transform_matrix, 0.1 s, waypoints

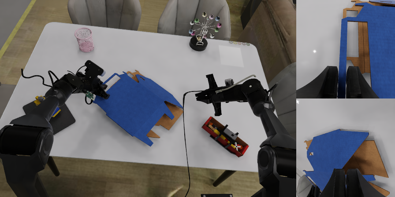R 432 -208 144, 32 55 -77, -77 -32 -55, 0. L 483 198 95, 55 -36 -75, -59 -81 -5, 9. Camera 6 47 814, 51 -6 -86, 3 -100 9
right matrix: 0.550 -0.771 0.321 0.432 -0.771 -0.320 0.551 -0.208 -0.323 -0.550 -0.770 0.144; gripper: 0.000
left matrix: 0.586 -0.591 0.555 0.483 -0.473 -0.805 -0.358 0.198 0.658 -0.053 -0.751 0.095; gripper: 0.009

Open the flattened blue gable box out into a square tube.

right matrix: 0.565 -0.791 0.234 0.443 -0.737 -0.357 0.574 -0.185 -0.371 -0.497 -0.784 0.119
left matrix: 0.555 -0.673 0.489 0.470 -0.506 -0.740 -0.443 0.200 0.660 -0.002 -0.751 0.090; gripper: 0.003
